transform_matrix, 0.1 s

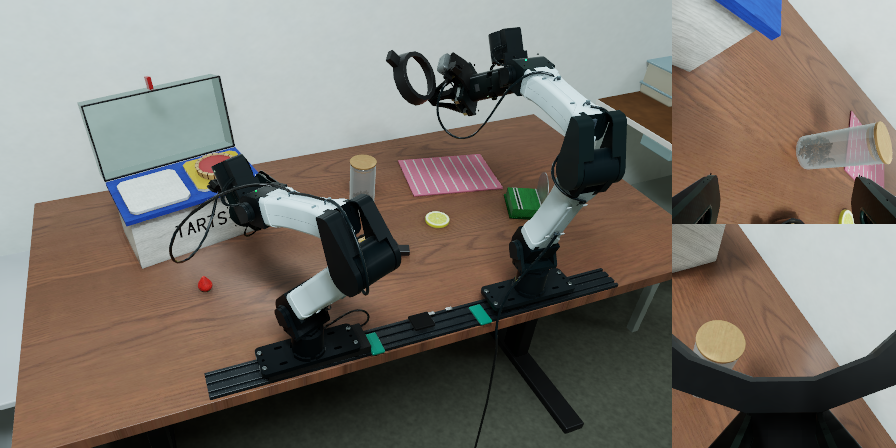R 344 -169 350, 68 58 -44, 73 -52 44, 26. L 290 250 208, 81 -39 -45, 12 -64 76, 61. Camera -728 453 922, 75 -27 -61, -33 -94 0
right matrix: -0.030 0.728 0.685 0.344 0.619 -0.524 0.585 -0.169 0.785 0.442 -0.435 0.350; gripper: 0.026
left matrix: 0.579 0.116 0.807 0.290 0.667 -0.637 -0.387 0.250 0.468 0.762 -0.447 0.208; gripper: 0.061

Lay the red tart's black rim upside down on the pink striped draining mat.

right matrix: 0.405 0.589 0.699 0.343 0.470 -0.790 0.393 -0.206 0.784 0.169 -0.597 0.327; gripper: 0.011
left matrix: 0.553 0.341 0.760 0.270 0.572 -0.818 -0.049 0.315 0.606 0.462 -0.648 0.155; gripper: 0.062
